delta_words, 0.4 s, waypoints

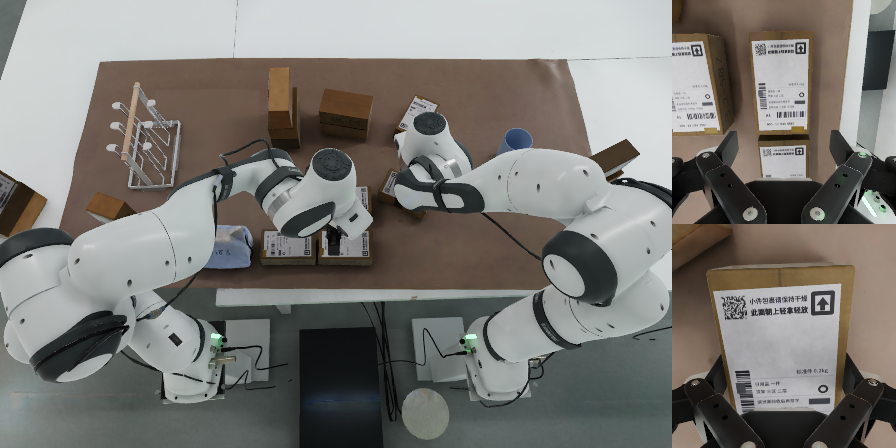R 192 1105 535, 0 100 -1, 49 1 87, 88. L -15 987 370, -1 100 0, -3 0 -100, 88. Camera 1135, -1 93 37, 100 1 0

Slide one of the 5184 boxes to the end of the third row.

R right 1 near 1 tipaway 0 close 4 L open 1
